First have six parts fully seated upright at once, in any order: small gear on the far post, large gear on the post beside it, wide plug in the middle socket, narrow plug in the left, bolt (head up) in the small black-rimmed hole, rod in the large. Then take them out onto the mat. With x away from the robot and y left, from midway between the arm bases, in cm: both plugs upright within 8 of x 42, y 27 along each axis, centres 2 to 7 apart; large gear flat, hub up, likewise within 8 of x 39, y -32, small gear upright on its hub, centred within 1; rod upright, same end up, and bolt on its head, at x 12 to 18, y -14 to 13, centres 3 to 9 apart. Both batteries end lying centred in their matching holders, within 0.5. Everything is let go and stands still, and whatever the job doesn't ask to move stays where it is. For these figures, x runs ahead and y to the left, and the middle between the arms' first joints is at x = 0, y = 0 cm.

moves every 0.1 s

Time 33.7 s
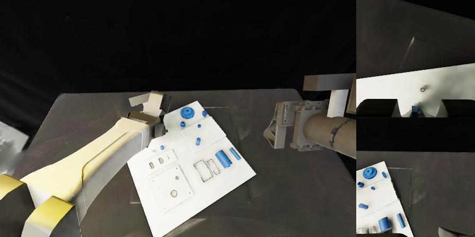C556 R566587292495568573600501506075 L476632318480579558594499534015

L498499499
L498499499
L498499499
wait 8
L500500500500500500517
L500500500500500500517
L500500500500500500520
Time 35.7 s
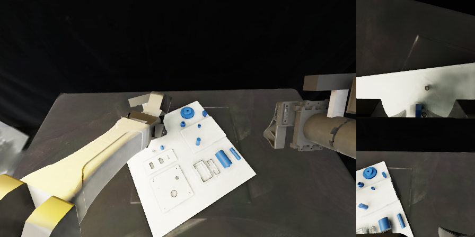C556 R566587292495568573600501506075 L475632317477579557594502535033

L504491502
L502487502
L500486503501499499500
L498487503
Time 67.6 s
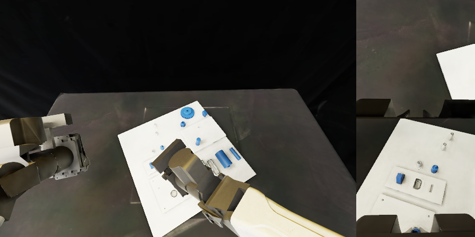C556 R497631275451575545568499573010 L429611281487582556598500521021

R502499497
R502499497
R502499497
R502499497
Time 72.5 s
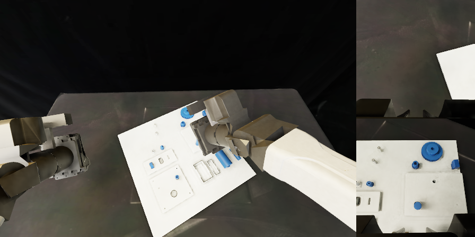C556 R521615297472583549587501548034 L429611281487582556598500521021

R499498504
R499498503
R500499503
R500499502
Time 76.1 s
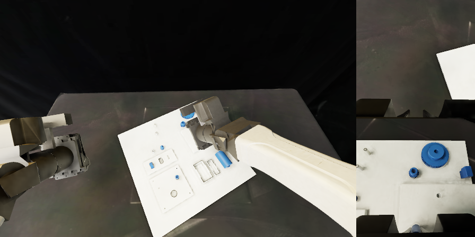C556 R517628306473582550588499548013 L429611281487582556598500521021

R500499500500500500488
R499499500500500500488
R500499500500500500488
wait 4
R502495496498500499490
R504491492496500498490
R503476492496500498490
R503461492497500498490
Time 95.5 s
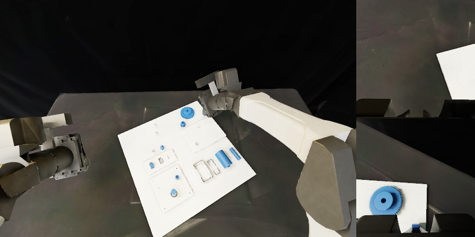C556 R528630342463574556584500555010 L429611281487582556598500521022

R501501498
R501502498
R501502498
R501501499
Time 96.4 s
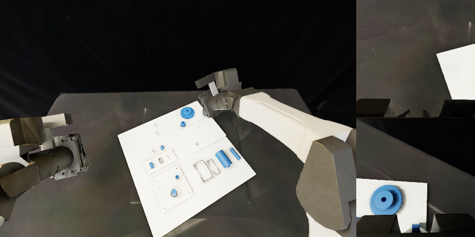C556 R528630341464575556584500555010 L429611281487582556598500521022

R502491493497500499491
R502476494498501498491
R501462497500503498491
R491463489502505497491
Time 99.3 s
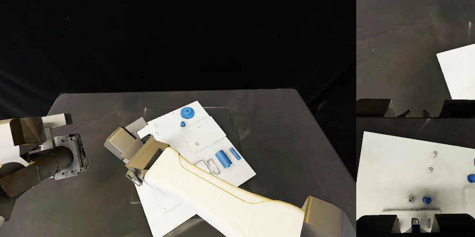C556 R483627289491584554584477548010 L429611281487582556598500521022

R500497502
R500498501
R500498500
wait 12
R500501500
R500503500
R501505499500500499491
R501507499
R501509499499500498491
R501511498
R501513498
R502515498498500497491
R502515498498500497491
R501514498498500497491
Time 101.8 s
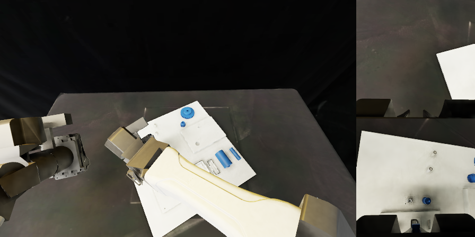C556 R483628289492584554585477548010 L429611281487582556598500521022

R501511498
R501508498
R499507499499500499491
R497507500500499500491
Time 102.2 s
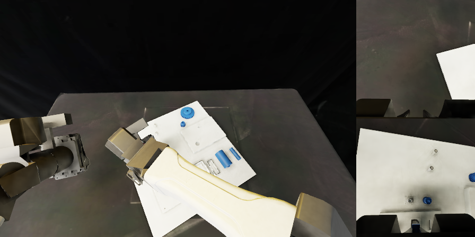C556 R483629289493584554584477548010 L429611281487582556598500521022

R495507501
R494506502501499501491
R494506502
R495505502
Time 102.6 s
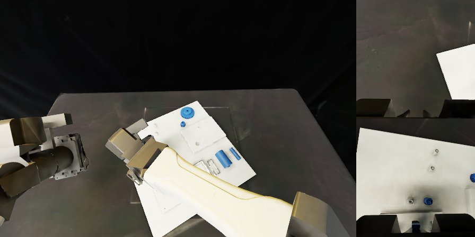C556 R483629290493584554585477548010 L429611281487582556598500521022

R496504502
R497504501
R497505501
R498505501
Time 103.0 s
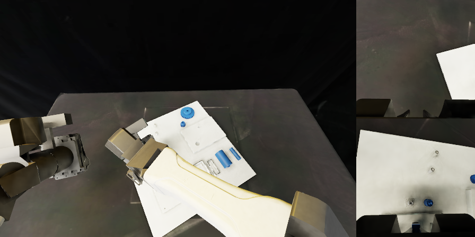C556 R482629290492584554585477548010 L429611281487582556598500521022

R499504501
R498503500
R498502499
R498502500
R499502500
R499502500
R498501500
R498501500
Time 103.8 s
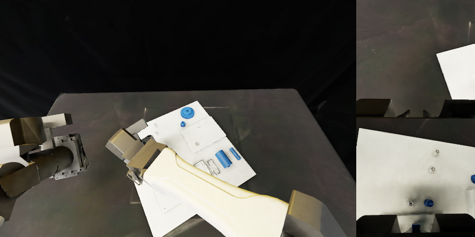C556 R482630290493584554585476548010 L429611281487582556598500521022

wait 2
R493498502502500509491
R487495505505500517491
R489495504505500520491
R490494503504499520491
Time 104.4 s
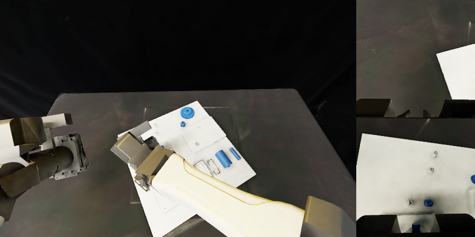C556 R483630290486580558586481547010 L429611281487582556598500521022

R490495503503499521491
R491495503502499521491
R494496502501499519491
R497496500501500517491
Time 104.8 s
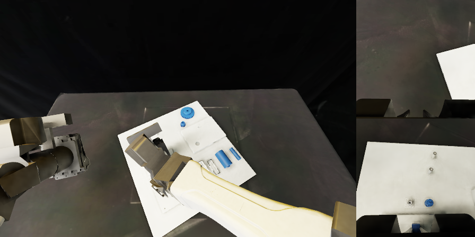C556 R483632290474576560588493547010 L429611281487582556598500521022

R499496499500500511491
R500496498499501506491
R500496498498501503491
R501496498498501503491
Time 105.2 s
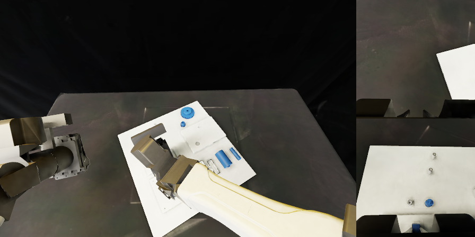C556 R483632290470574560588497547010 L429611281487582556598500521022

R501496498498501503491
R500497498498501503491
R501497498498501503491
R501497498498501503491
R500496498498501503491
R501496498498501503491
R500496499499500501514
R500496500500500500511
R500496500500500500514
R501497499
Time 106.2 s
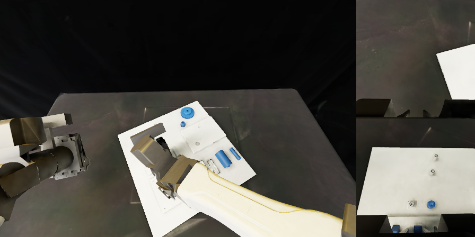C556 R482631290469573560588498548022 L429611281487582556598500521022

R503497498
R503497498
R504497498
R503497498
R505496497498501498500
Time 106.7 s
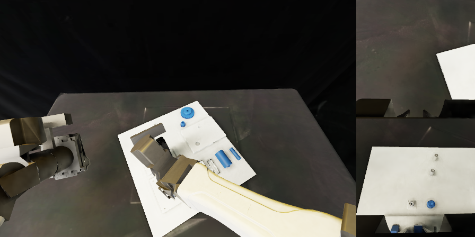C556 R482632290469574560588498548023 L429611281487582556598500521022

R506494496498501497500
R507485496498501497500
R506475496498501497500
R503465499500500500531
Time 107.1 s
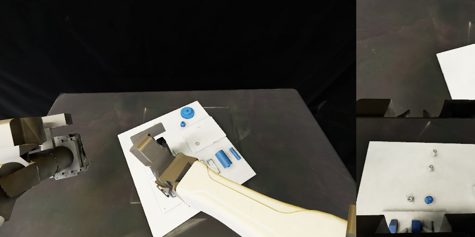C556 R484630289472577557588496548029 L429611281487582556598500521022

R498457502502500502531
R499461507504499504518
R500467512504498505500
R513475528504498505500
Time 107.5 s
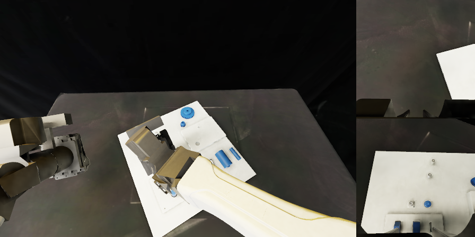C556 R483624290471576558587497549054 L429611281487582556598500521022

R525480544504498504500
R538480564506499505500
R543480575507500505500
R543483579507500505500
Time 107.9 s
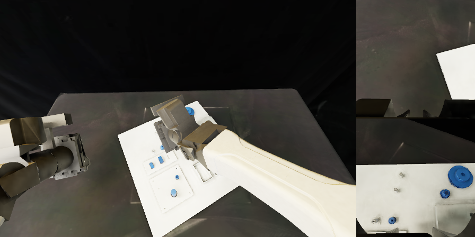C556 R498621309472575560590498544054 L429611281487582556598500521022

R542489579506499504500
R536496567505499503500
R531499556504499503500
R517498536503499502500
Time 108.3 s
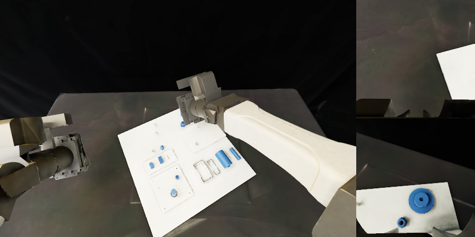C556 R513620331473572564592499539054 L429611281487582556598500521022

R507496523503499502500
R499495511503498501500
R496497505502498501500
R497498504
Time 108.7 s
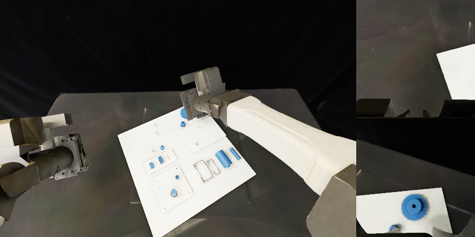C556 R514619334472571565592500539054 L429611281487582556598500521022

R497498505
R497498505
R497498504
R497499504
R498499503
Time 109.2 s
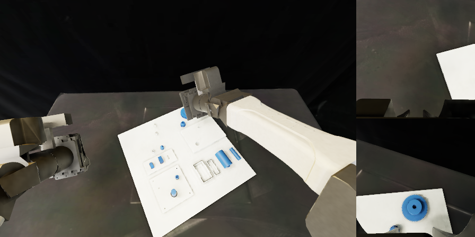C556 R514619335472570565592500540054 L429611281487582556598500521022

R498499503
R499498503
R499498502
hold
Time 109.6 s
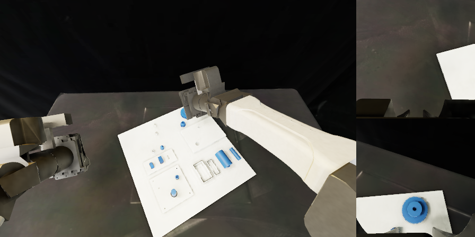C556 R514619336471569566592500540054 L429611281487582556598500521022

hold
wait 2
R499503502
R498505505
R493513515
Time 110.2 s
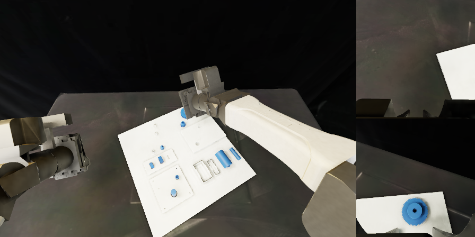C556 R513619337471569566592500540054 L429611281487582556598500521022

R490520523
R489522524
R491521520
R495515512
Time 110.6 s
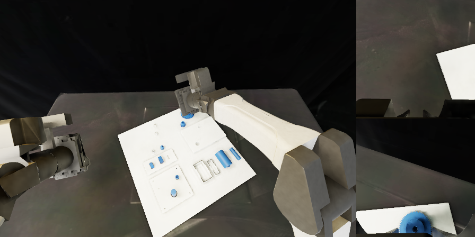C556 R509626345471569566592500540054 L429611281487582556598500521022

R497509506500500500500
R500508500
R500509499
R501511498
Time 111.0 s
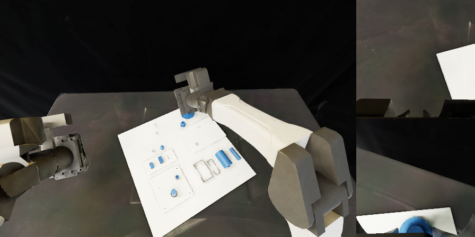C556 R509627347471568567592500540054 L429611281487582556598500521022

R502514495
R503515494497500498500
R503515493496500498500
R503512494497500498500
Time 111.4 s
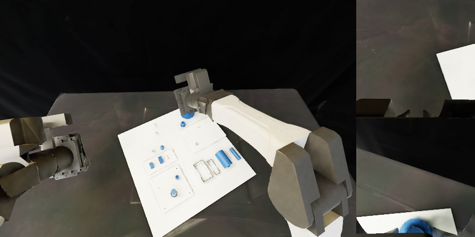C556 R508628347470567568592500540054 L429611281487582556598500521022

R503511494497500498500
R503511494497500498500
R503511494497500499500
R502510494497500499500
R502508495
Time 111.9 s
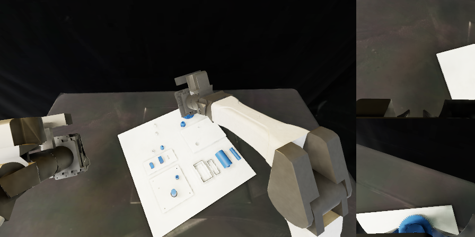C556 R509630346471569566591500540054 L429611281487582556598500521022

R501503498
hold
hold
hold
R500499499500500500460
